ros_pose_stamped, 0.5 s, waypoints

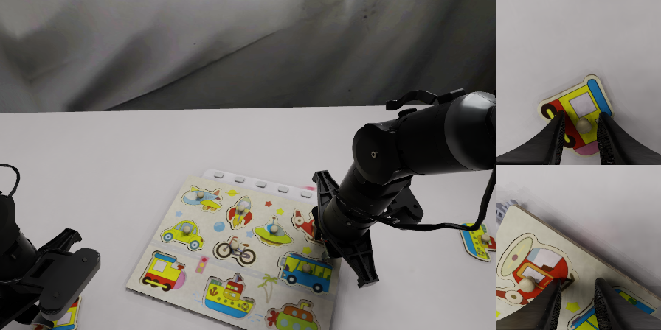R 304 -142 42, 20 14 -97, -94 -25 -23, 26. L 215 248 20, -1 -1 -100, -94 33 1, 25. Camera 6 -37 477, 74 3 -67, 1 -100 -3
right_pose: {position: {x: 0.3044, y: -0.1418, z: 0.0419}, orientation: {x: -0.790, y: 0.600, z: -0.038, w: 0.118}}
right_gripper: {position: 0.0256}
left_pose: {position: {x: 0.2153, y: 0.2476, z: 0.0198}, orientation: {x: 0.579, y: -0.815, z: 0.000, w: 0.006}}
left_gripper: {position: 0.0251}

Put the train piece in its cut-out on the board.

right_pose: {position: {x: 0.3054, y: -0.1411, z: 0.0398}, orientation: {x: -0.788, y: 0.603, z: -0.037, w: 0.122}}
left_pose: {position: {x: 0.2143, y: 0.2514, z: 0.0199}, orientation: {x: 0.573, y: -0.819, z: -0.006, w: 0.005}}
left_gripper: {position: 0.0262}
